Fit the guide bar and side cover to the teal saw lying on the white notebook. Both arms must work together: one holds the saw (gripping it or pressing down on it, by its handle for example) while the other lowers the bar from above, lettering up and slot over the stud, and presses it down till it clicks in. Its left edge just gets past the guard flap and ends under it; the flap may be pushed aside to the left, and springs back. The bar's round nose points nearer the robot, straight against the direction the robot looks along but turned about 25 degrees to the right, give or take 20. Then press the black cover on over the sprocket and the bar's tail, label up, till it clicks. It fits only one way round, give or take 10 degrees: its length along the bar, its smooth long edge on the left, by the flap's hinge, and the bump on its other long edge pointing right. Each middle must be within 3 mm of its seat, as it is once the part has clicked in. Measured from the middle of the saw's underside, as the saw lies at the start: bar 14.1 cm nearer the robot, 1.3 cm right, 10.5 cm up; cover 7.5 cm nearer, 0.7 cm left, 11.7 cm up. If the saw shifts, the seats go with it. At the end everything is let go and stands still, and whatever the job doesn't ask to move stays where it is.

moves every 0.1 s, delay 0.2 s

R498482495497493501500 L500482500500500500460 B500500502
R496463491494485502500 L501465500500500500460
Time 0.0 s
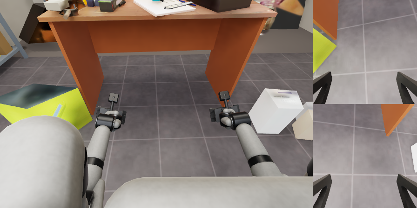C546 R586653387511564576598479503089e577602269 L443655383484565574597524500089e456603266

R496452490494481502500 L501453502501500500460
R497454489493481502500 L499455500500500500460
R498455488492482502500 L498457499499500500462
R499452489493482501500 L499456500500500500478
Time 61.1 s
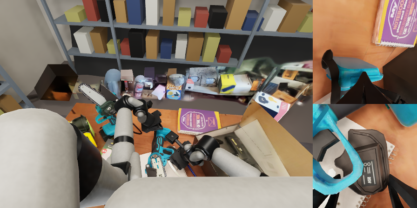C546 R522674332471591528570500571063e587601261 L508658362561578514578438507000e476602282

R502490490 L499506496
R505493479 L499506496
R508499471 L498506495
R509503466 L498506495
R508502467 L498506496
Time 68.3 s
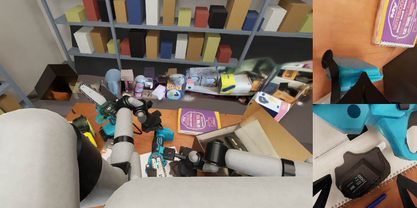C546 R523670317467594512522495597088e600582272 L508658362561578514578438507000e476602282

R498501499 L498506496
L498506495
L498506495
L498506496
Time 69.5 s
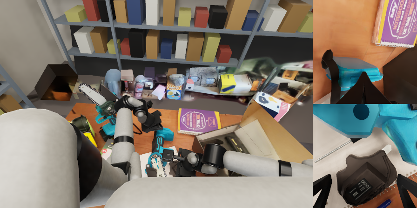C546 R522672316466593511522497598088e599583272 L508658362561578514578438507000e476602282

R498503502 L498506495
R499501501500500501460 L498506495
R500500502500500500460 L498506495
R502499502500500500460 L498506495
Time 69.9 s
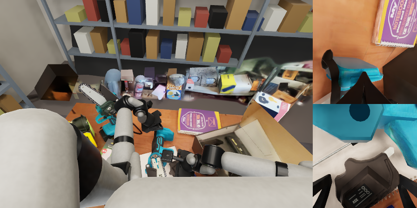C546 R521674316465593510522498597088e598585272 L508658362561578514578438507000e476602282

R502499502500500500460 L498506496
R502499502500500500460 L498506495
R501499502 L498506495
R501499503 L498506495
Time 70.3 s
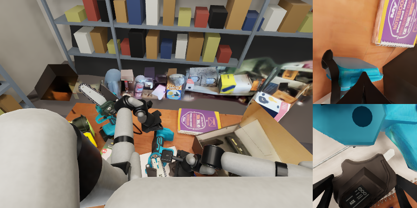C546 R520674316464593510522498598080e598585272 L508658362561578514578438507000e476602282

R501499502 L498506495
L498506496
L498506496
L498506496
L498506495
L498506495
R501493499 L498506496
R502486497 L498506496
R504476495 L498506495
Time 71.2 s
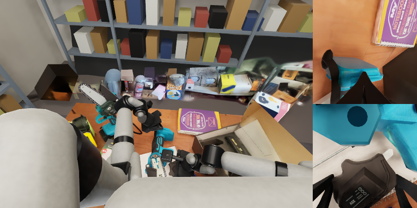C546 R520674316464593510522498598080e599584272 L508658362561578514578438507000e476602282

R505470494 L498506495
R505464495 L498506496
R504461497500499499490 L498506496
R503467499500491499490 L498506495
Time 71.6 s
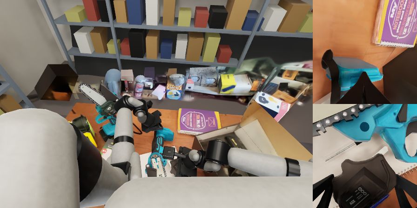C546 R521664315463593510522498598080e602579272 L508658362561578514578438507000e476602282

R502474499500484499490 L498506495
R503477500501481499490 L498506496
R502475503502481499490 L498506495
R498476501501480500490 L498506495
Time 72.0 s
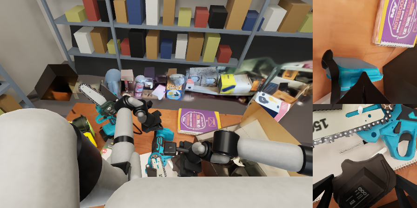C546 R522652314463593504507499600080e606570275 L508658362561578514578438507000e476602282

R496478501501480500490 L498506495
R497486501501481500490 L498506496
R499494501501481500490 L498506495
R499500500500481499490 L498506495
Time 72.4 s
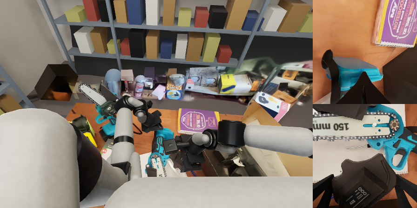C546 R520643314462592494478497598080e607560279 L508658362561578514578438507000e476602282

R497499499500481500490 L498506495
R493497499501481501490 L498506495
R495499499501481500490 L498506496
R495500499501481500490 L498506496
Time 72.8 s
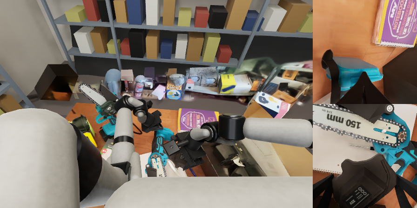C546 R520642315465593485453496588080e606556282 L508658362561578514578438507000e476602282

R494500500501481501490 L498506495
R493499500501481501490 L498506495
R493499500501481501490 L498506496
R492498503501481501490 L498506496
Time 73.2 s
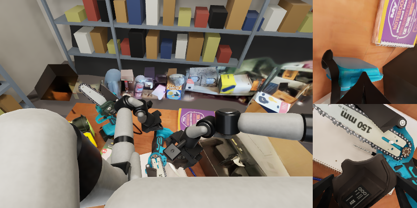C546 R518643314469592478433495574080e604555285 L508658362561578514578438507000e476602282

R493499503501481501490 L498506495
R493499502501481501490 L498506495
R492498502501481501490 L498506495
R492498503501481501490 L498506496
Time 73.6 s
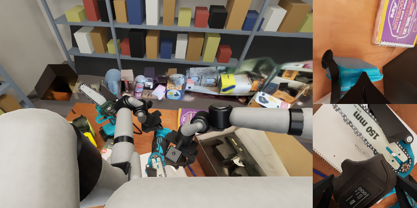C546 R516643314475592470415494553080e600557289 L508658362561578514578438507000e476602282

R492498503501481501490 L498506496
R492499502501481501490 L498506495
R492499502502481501490 L498506495
R491498503502481501490 L498506495
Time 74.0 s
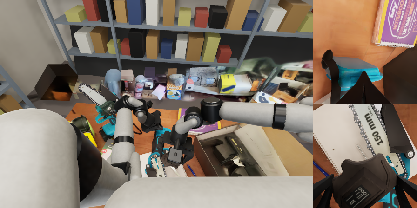C546 R514643314483592465404493527080e595559294 L508658362561578514578438507000e476602282

R492498503501481501490 L498506496
R492498503501481501490 L498506495
R491498502501481501490 L498506495
R491498502501481502490 L498506496
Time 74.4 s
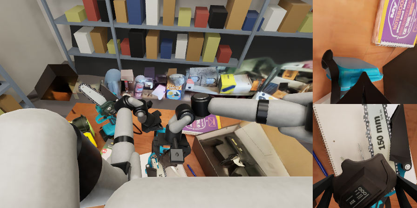C546 R511643314493592463400491496080e587561298 L508658362561578514578438507000e476602282

R491497502501481502490 L498506496
R492498502501481501490 L498506495
R491498503501481501490 L498506495
R490498503501481501490e471492512 L498506496
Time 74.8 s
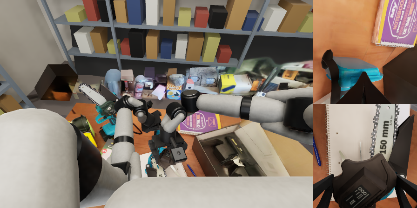C546 R509643314502593462406490469080e578563302 L508658362561578514578438507000e476602282

R491498502501481501490e471490511 L498506495
R490497501501480502490 L498506495
R490498500501480502490 L498506495
R490499499500481501490 L498506496
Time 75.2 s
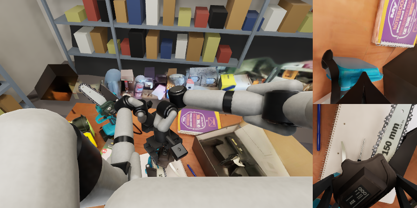C546 R508643316511593465416490447080e569561306 L508658362561578514578438507000e476602282

R489498500500481502490 L498506496
R490499500501481502490 L498506495
R491501498500481501490e474491503 L498506495
R493504497499488501490e480489503 L498506495
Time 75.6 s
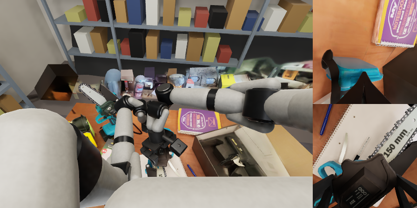C546 R505643316519594472437490423080e557561308 L508658362561578514578438507000e476602282

R494502499500494501490 L498506495
R496503501500497501490 L498506495
R498503499 L498506495
R497500496 L498506495
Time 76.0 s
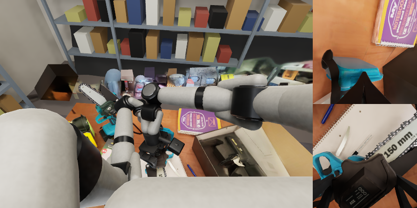C546 R503645317522594476449490414080e551560308 L508658362561578514578438507000e476602282

R498500496 L498506496
R499500497 L498506495
R499500497 L498506495
R499500496 L498506496
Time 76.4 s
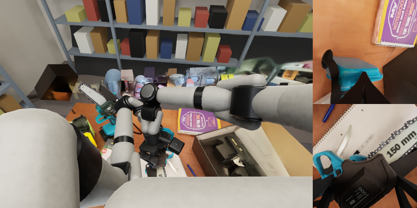C546 R503645317522594476450489414080e550560308 L508658362561578514578438507000e476602282

R499500497 L498506496
L498506495
L498506495
L498506495
L498506495
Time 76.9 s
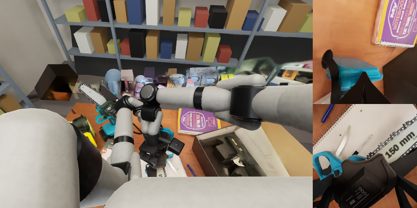C546 R503645316522594475451489414080e550560308 L508658362561578514578438507000e476602282

R500502500501499499490 L498506496
R500504501 L498506496
R499505501 L498506495
R500506500 L498506495
R500506499 L498506496
R499505500e495495500 L498506496
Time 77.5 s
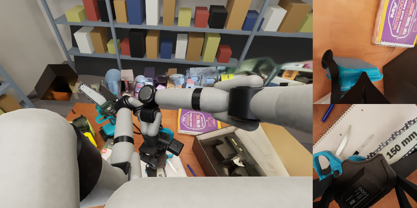C546 R503647316523594476451490413080e549560308 L508658362561578514578438507000e476602282

R499505500e494493500 L498506495
R499504501 L498506495
R499504501 L498506495
R500505500 L498506496
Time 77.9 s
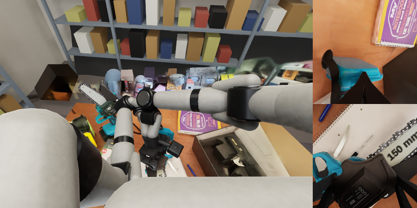C546 R503649316523594476451489413080e548560308 L508658362561578514578438507000e476602282

R500505499e495495500 L498506496
R500504499e494491501 L498506496
R499503500 L498506495
R499503500 L498506495
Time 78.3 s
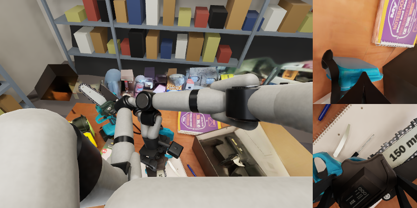C546 R503651316523594476451490413080e547559308 L508658362561578514578438507000e476602282

R499502499 L498506496
R499502499e498496500 L498506496
R499502500e498496500 L498506496
R499502500 L498506495
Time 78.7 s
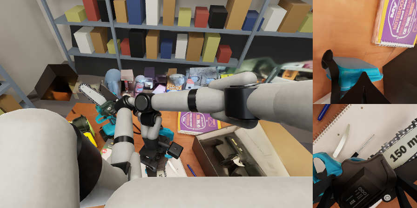C546 R503651316523594476451490413080e546558308 L508658362561578514578438507000e476602282

R499502499 L498506495
R499502499 L498506496
R499502500 L498506495
R499503500 L498506495
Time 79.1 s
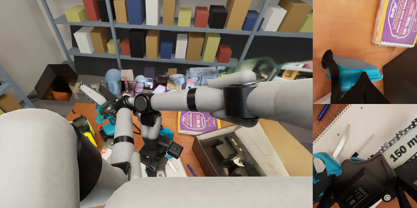C546 R503651316523594476451490413080e546557308 L508658362561578514578438507000e476602282

R499502500501500500514 L498506496
R499502499501500500511 L498506496
R499502500501500500510 L498506495
Re494490500 L498506495
R500492502e495481502 L498501496500501502500
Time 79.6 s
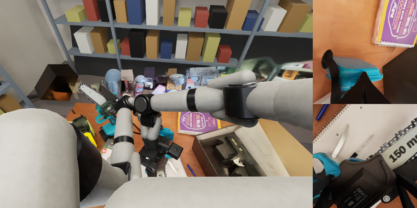C546 R502651315523594476451490413087e545556308 L508658362561578514578438507000e476602282

R500480505 L498495496503503502500
R501471502 L496487496508505504500
R504468496 L495480496512507504500
R509465495e507456501 L495475497515509503500
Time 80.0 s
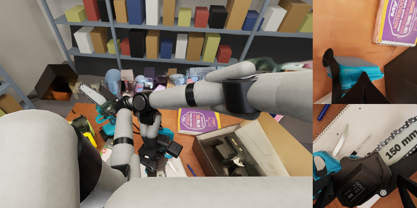C546 R501647315523594475451489413088e544550308 L507657361559579516580440503000e475603280

R511464495e506452499 L494475496516509504500
R507477498 L494485497510505503500
R504492502 L499495498503502500500
R504501501
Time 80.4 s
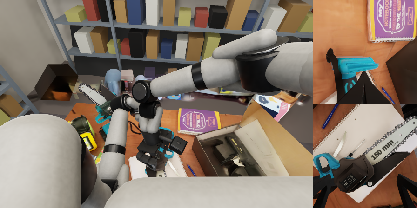C546 R503634312523594476453490413088e547537309 L504648360556579525583447483000e467606274

R503501500 L502498501
R503501500 L502497501
R503502500 L502497500
L502498500
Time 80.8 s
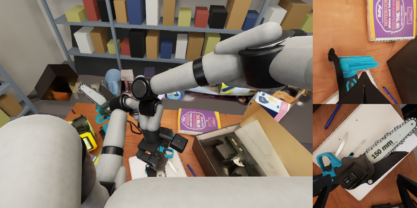C546 R503633312523594477452490413088e547535309 L504648360556579525583447482000e466606273

L501498501
L501498501
hold
hold
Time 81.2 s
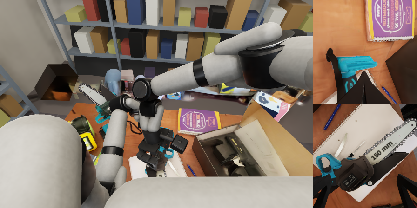C546 R503633312523594476452490413088e547535309 L505648359557578525582446482000e466606273

hold
hold
hold
hold
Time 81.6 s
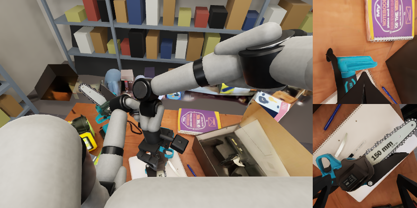C546 R504633312523594476452490413088e547535309 L505648359557578525582446482000e466606273

hold
hold
hold
hold
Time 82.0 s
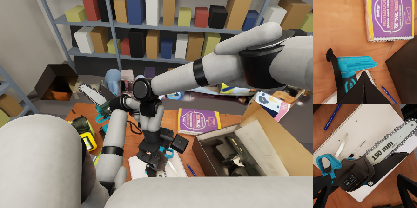C546 R504633312523594476452490413088e547535309 L505648359557578525582446482000e466606273

hold
hold
hold
hold
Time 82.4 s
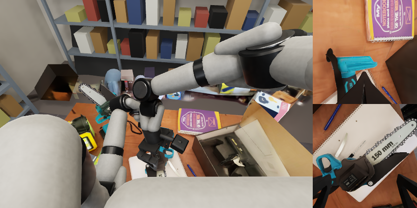C546 R504633312523594476452490413088e547535309 L505648359557578525582446482000e466606273

done
